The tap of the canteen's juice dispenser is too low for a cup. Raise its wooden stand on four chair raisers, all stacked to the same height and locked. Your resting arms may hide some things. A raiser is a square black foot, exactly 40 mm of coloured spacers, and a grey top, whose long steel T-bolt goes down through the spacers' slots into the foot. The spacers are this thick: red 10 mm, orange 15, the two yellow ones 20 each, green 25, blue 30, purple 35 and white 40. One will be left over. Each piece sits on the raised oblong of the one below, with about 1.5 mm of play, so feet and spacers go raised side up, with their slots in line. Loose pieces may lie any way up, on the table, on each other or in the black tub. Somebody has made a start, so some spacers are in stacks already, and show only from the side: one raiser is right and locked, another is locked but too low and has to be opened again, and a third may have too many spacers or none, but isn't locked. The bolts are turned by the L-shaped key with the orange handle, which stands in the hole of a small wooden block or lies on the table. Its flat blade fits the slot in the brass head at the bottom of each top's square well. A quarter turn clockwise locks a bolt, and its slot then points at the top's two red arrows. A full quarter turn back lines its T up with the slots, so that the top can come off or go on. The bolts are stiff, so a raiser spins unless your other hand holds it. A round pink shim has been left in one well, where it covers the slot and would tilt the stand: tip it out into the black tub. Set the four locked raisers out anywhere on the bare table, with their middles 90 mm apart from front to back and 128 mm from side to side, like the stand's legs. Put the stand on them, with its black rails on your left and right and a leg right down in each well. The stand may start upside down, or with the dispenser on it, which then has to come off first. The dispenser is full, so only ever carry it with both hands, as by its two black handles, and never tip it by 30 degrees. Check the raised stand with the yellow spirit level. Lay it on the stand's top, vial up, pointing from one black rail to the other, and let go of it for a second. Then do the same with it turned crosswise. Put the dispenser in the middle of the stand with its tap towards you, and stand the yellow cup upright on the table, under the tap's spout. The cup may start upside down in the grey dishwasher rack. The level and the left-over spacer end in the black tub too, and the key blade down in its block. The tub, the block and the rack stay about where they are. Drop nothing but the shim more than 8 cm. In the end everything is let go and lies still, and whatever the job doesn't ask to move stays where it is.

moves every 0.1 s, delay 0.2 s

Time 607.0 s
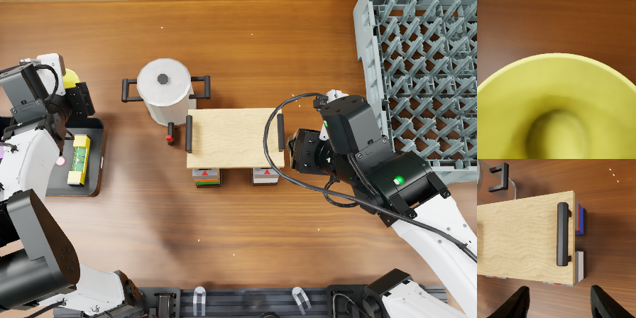C572 R525670313465580548592538504044 L404693344483571569597501523073

L489481447502491500490
L489481448503491500490
L490482448503491500490
L491483447503492500490
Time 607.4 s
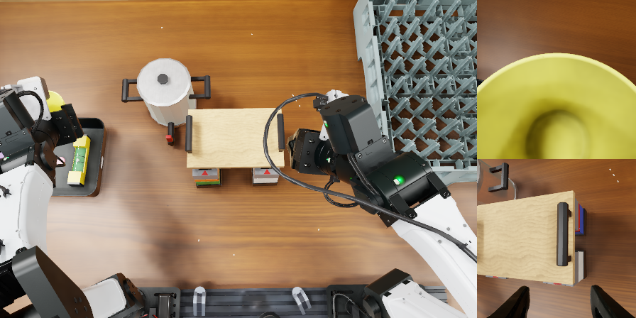C572 R525670313465580548592538504044 L402688331477570567595501531073

L492484448503493500490
L498487449502495501490
L505490451502497501490
L523497458501503500490
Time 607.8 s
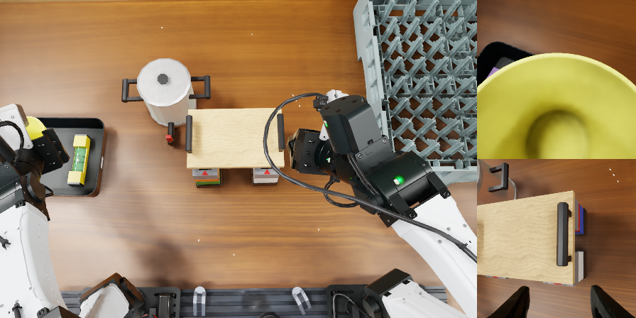C572 R525670313465580548592538504044 L398682312469570565591501542073

L536502465501507499490
L542508477500509498490
L540511486499508498490
L528511493499506498490
